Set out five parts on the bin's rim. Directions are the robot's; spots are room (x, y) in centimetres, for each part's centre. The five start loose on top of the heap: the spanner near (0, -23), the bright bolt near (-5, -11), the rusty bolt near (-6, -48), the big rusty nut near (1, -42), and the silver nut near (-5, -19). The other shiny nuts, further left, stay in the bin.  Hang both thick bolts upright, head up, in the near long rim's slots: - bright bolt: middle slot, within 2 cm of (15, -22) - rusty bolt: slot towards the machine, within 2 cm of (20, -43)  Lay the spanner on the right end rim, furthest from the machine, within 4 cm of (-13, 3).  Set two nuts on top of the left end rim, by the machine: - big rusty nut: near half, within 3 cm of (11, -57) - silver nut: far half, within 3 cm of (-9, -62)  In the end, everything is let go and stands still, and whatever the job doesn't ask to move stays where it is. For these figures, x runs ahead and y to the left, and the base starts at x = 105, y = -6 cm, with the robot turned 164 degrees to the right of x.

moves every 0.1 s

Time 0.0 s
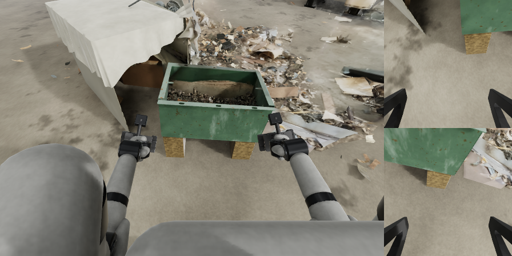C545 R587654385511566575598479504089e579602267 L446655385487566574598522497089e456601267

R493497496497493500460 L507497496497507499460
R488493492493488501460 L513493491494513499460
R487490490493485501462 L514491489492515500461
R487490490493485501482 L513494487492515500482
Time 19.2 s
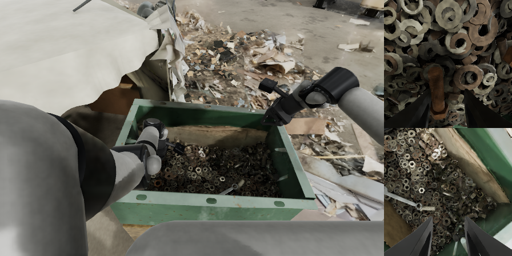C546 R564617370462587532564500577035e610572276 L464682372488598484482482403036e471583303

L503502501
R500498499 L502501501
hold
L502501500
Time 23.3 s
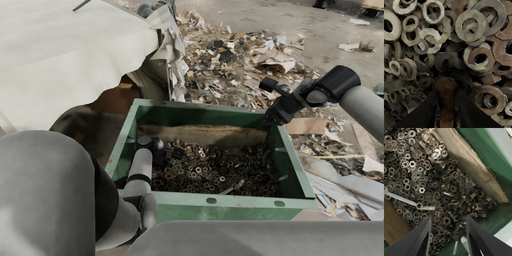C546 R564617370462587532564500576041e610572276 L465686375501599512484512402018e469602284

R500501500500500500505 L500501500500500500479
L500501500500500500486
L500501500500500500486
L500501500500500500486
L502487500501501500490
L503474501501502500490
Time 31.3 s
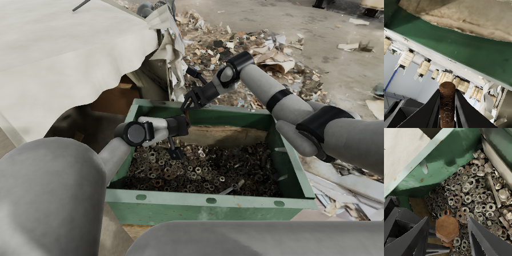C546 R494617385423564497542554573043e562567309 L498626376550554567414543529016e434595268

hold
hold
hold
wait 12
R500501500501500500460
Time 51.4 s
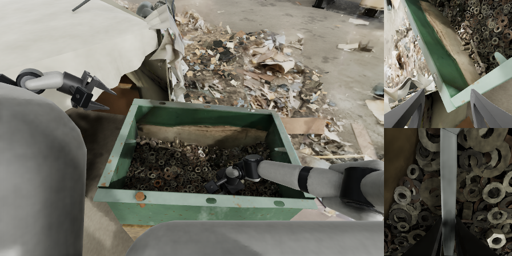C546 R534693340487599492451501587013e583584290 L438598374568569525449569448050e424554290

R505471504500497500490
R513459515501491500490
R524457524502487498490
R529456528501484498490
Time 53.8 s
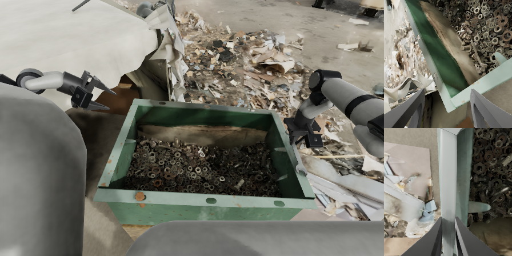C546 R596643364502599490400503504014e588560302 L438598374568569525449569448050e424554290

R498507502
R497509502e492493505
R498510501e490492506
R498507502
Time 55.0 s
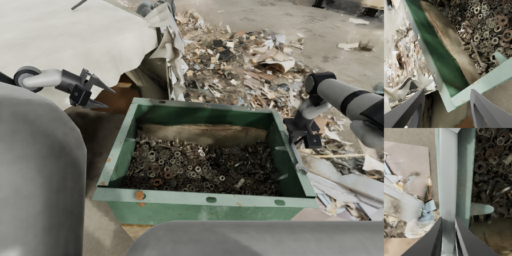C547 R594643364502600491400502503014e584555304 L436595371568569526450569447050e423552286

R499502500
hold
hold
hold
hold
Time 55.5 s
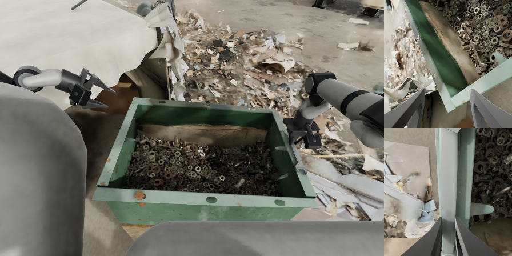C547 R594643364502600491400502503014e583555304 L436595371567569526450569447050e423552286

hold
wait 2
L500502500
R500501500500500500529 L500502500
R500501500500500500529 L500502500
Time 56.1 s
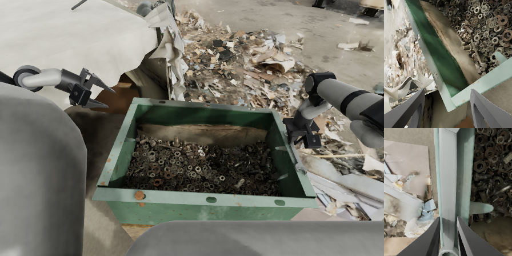C547 R594643364502600491400502503028e583555304 L436595371567569526450569447050e423552286

R501501499500500499523 L500502500
R501501499
R503500500
R503500501
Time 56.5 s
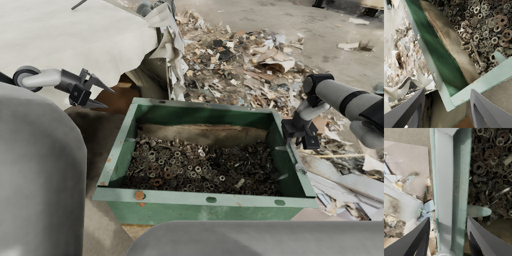C547 R594644364502600491400503503041e584554304 L436595371567569526450569447050e423552286

hold
R497489497
R493477496500502500500
R486476497502506497500
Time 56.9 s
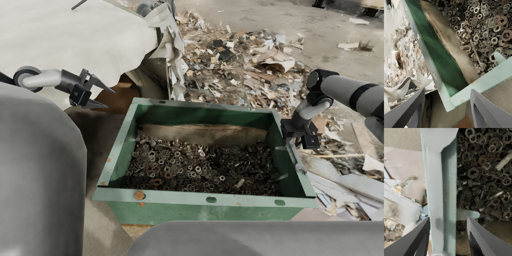C547 R591640361502599489400502505041e586549303 L436595371567569526450569447050e423552286

R478484496504508495500
R474492492502507496500
R471498489501508497500
R472502490502509496500
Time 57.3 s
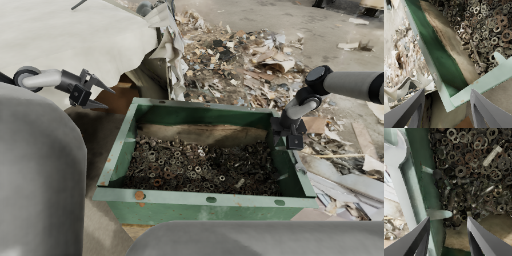C547 R579638358506600492402507517041e590540299 L436595371567569526450569447050e423552286

R474502489501508496500
R473508489501508496500
R472514489502509496500
R474514488501507497500
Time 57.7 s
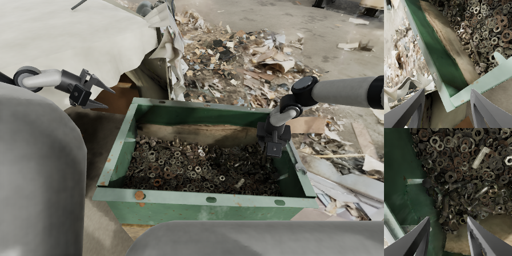C547 R569640355510599494405512529041e592538297 L436595371567569526450569447050e423552286

R476518489500508497500
R477525490500509497500
R476526487499507498500
R475529486499506498500
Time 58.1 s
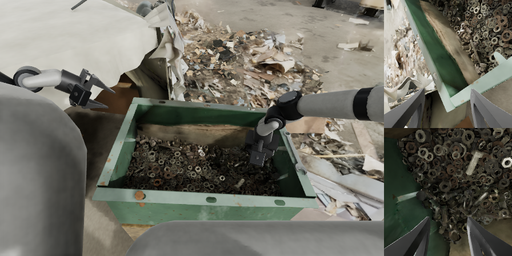C547 R561649352515599494411516542041e590542298 L436595371567569526450569447050e423552286

R479532490500508497500
R479534488500508497500
R480536487499507497500
R483536490500508497500
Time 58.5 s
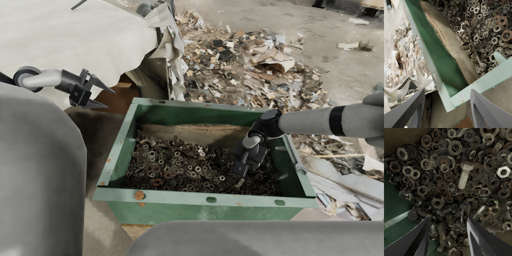C547 R554660349517598493416518551041e587550299 L436595371567569526450569447050e423552286

R485534492500508497500
R489523493500504498500
R490518495500503498500
R492517498501504497500
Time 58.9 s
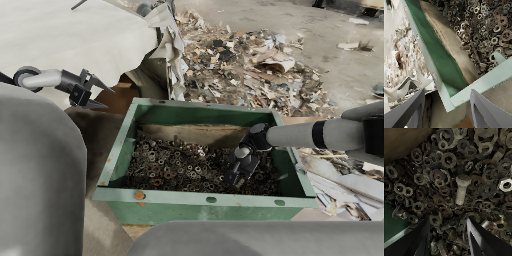C547 R550671346521597492422521559041e582558300 L436595371567569526450569447050e423552286

R492517498500504498500
R491515495499503499500
R494511498
R496509500501502499500
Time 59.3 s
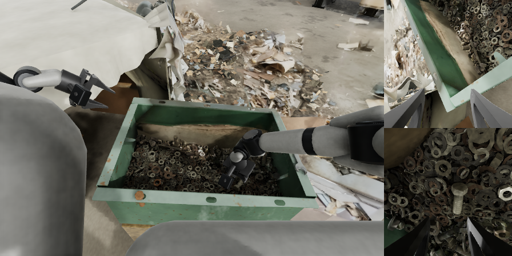C547 R548676345522597491425523562041e579563300 L436595371567569526450569447050e423552286

R496509499
R496508499500502499500
R495508499
R495508500501502499500
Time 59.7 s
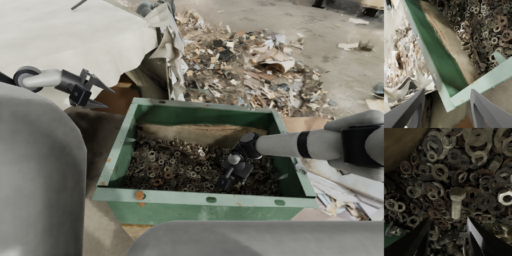C547 R547678345523597491427523564041e577565300 L436595371567569526450569447050e423552286

R497506499
R498503500
hold
hold
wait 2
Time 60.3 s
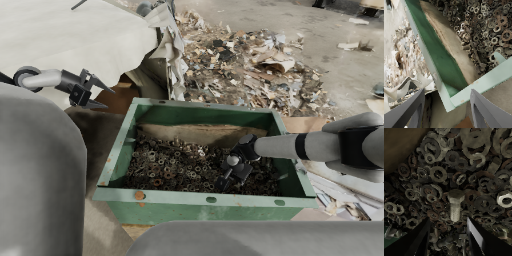C547 R546679345523597491428523565041e576566300 L436595371567569526450569447050e423552286

hold
hold
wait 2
R501513500499499501500
R501523500498499501500
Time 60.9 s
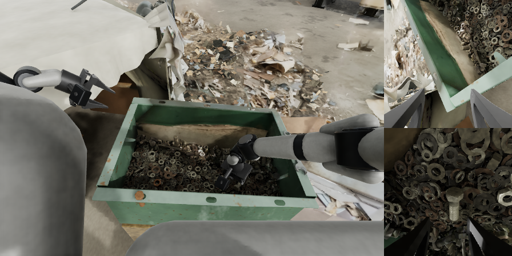C547 R548682346524597491428524566041e575568300 L436595371567569526450569447050e423552286

R499526497497499502500
R494521496498499503500
R493515499
R496513499
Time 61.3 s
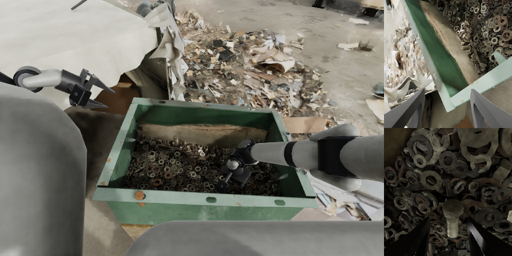C547 R548689345523597489428524565041e569573300 L436595371567569526450569447050e423552286

R497512498
R497510498
R497509499
R497509500
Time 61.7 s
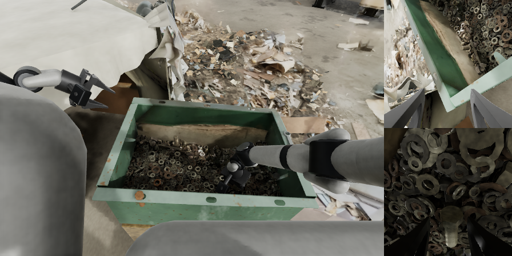C547 R548692345523597489428524565041e566575300 L436595371567569526450569447050e423552286

R497509499
R496508498
R496504499
R497502499
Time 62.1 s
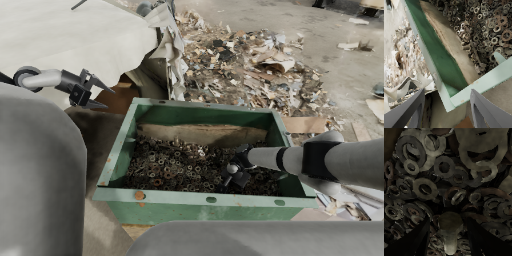C547 R548694345523597489428524565041e564576300 L436595371567569526450569447050e423552286

R497501500
R497501500
R497501500
R497501500
R498501500
hold
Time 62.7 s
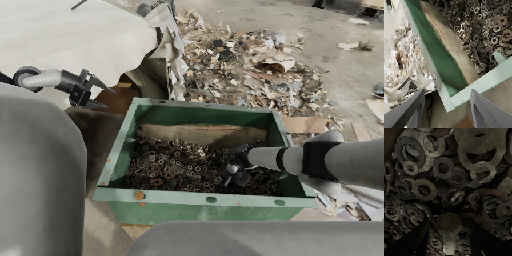C547 R548694345522597489427523565041e564576300 L436595371567569526450569447050e423552286

hold
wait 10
R500501500500500500460 L500501500500500500494
R500501500500500500460 L500501500500500500494
R500501500500500500474
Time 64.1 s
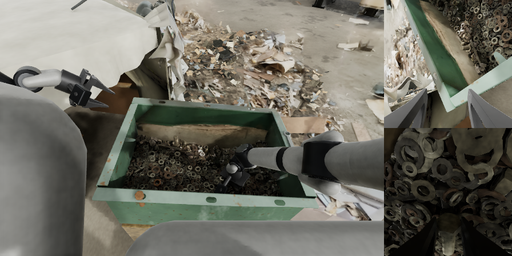C547 R547694345522597489427523564026e564576300 L436595371567569526450569447044e423552286

R500502500500500500474
R500502500500500500474
R501502499
R501486501499501501490
R502471502
R505475507
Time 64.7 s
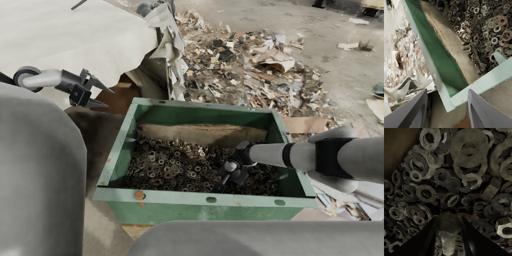C547 R544688344518598488426521563026e570572300 L436595371567569526450569447044e423552286

R511475512501504502490
R507471509500506505490 Le498507496
R505466509499506506490 Le498508496
R505464514500507506490 L500504500
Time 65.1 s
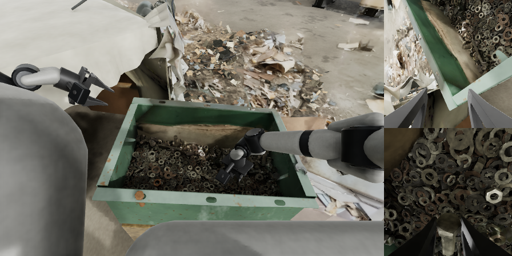C547 R545678347511599487428517567026e578566300 L436594371567569527450569448044e423553286

R505465512499507506490 L500505499
R504464512499507507490 L500502500
R504476510500505504490
R504477509500505504490
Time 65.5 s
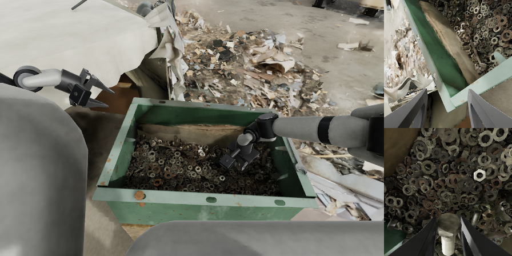C547 R546665352501599486433511574026e585559300 L436595371567569526450569447044e423553286

R500471508499506507490 Le498507496
R500464511499507508490 Le498507496
R504475512500504504490 L502503500
R501477506500505506490 L501502500
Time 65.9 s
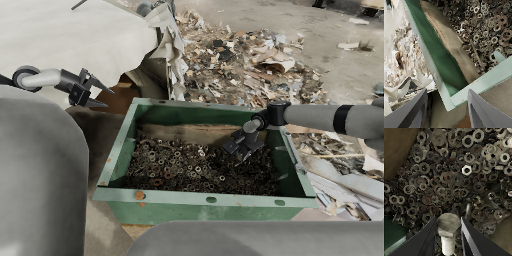C547 R546653355490598485439506579026e590553298 L435595371567569526450569447044e423554285

R497471501498507510490
R498473503499506508490
R500472504500508508490
R492471494498510512490
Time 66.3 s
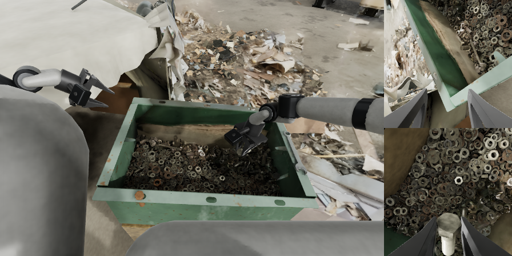C547 R542642354474595484446500584026e596548295 L435595371567569526450569447044e423555285

R487474487499512514490
R488478486500513514490
R487486478498512514490
R485492472497512514490
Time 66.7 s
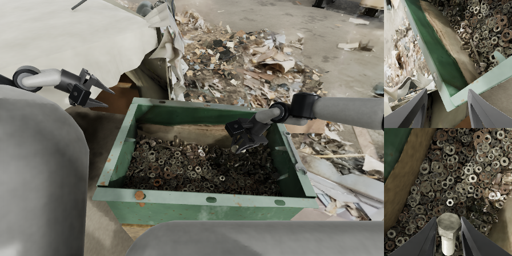C547 R536632349454588490460490591026e603544289 L435595371567569526450569447044e423555285

R492499479498508508490
R491498479498508508490
R486494477498511512490
R488495482499507509490
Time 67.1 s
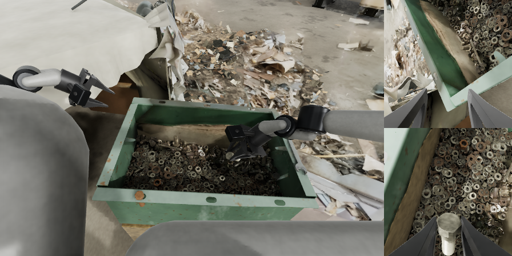C547 R530629340439579495475487596026e608543283 L435595371567569526450569447044e423555285

R491499479498507509490
R486495475498510513490
R489497479498507509490
R488497479498507509490
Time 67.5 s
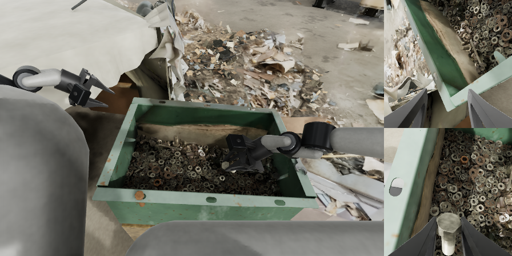C547 R525629330428570501488487598026e612544278 L435595371567569526450569447044e423555285

R484493476498510512490
R487494481498507510490
R488498477497507510490
R486494477498510512490
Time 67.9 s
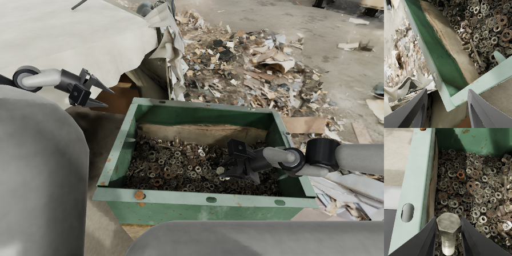C547 R519625323419558510502487599026e614545273 L435595371567569526450569447044e423555285

R487494479498507510490
R490498482498506508490
R490497485499506508490
R489495484499505508490
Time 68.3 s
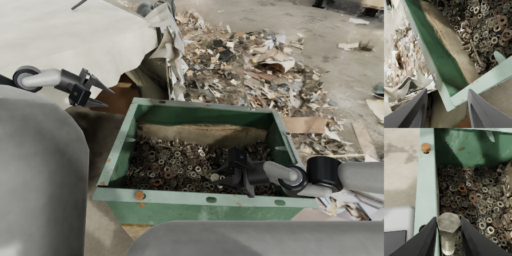C547 R515623317414549516512489599026e615547271 L435595371567569526450569447044e423555285

R490497485498504507490
R495499491499503504490
R496501493500503504490
R496503493500504505490
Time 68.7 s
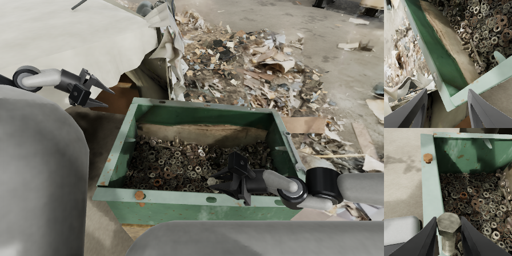C547 R512622313412542521519492598026e615549269 L435595371567569526450569447044e423555285

R495505492499504505490
R496506493499503505490
R496506494499503505490
R497507493499503504490
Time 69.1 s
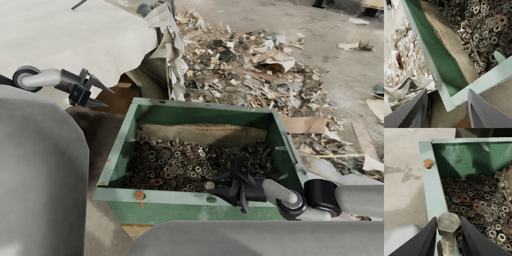C547 R511623311410536525525495597026e615553268 L435595371567569526450569447044e423555285

R497505495500502503490
R499504497e501508496
R500504499
R499502499
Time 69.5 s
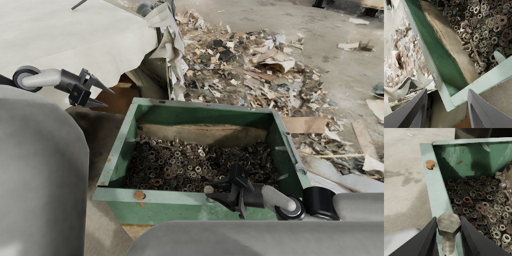C547 R510625309410534526527496596026e615555267 L435595371567569526450569447044e423555285

hold
hold
hold
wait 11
R502504501
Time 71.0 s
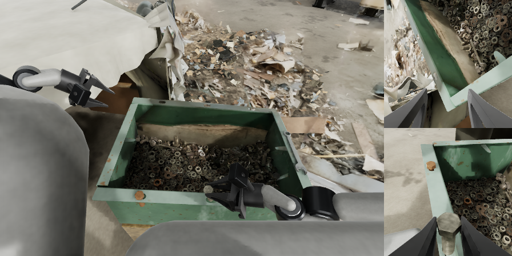C547 R510624309410534526526496596026e615555267 L435595371567569526450569447044e423555285

R504508502
R506512502501500498490
R505511501
R502509500
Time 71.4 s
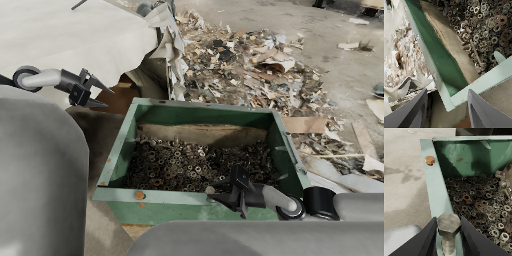C547 R511626309410535526525494597026e615556267 L435595371567569526450569447044e423555285

R501510501
R502512501
R502511501
R503513501499500501490
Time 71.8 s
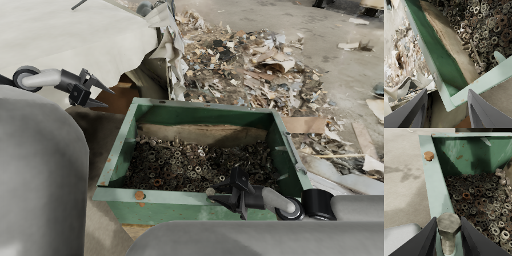C547 R512630310410535526525494597026e615558267 L435595371567569526450569447044e423555285

R502513501499500503490
R502512502500500504490
R502512501499500504490
R501509500
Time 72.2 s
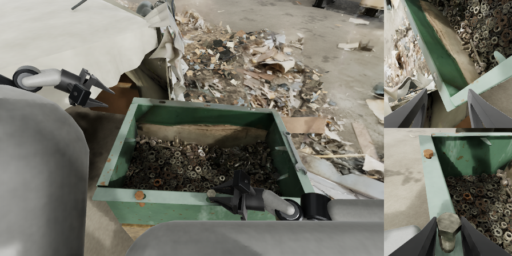C547 R513633310408531525525495597026e614562267 L435595371567569526450569447044e423555285

R501508500500501502490
R501508501500501503490
R502510501
R501510500499500502490
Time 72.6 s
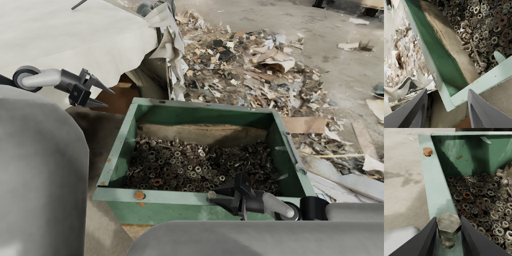C547 R513635310408529526526496597026e613564267 L435595371567569526450569447044e423555285

R500509500500500503490
R501509501
R500506500
R500503500
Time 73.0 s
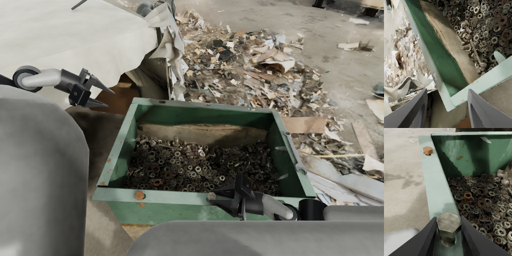C547 R513637310407527526526497597026e612566267 L435595371567569526450569447044e423555285

R500503500
R500503501
R500503501
R501502500
R501502500
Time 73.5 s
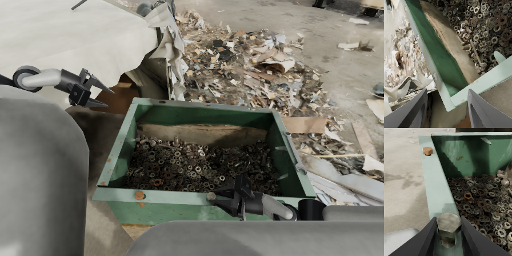C547 R513637310407527526526497597026e612566267 L435595371567569526450569447044e423555285

R501502500
R501503500
hold
hold
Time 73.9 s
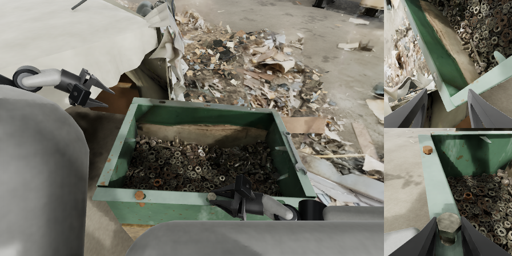C547 R513637310407527526526497597026e612567267 L435595371567569526450569447044e423555285

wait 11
R500501500500500501518 L501501500500500500507
R500501500500500501518 L500501500500500500507
R500501500500500500516 L499502499
hold
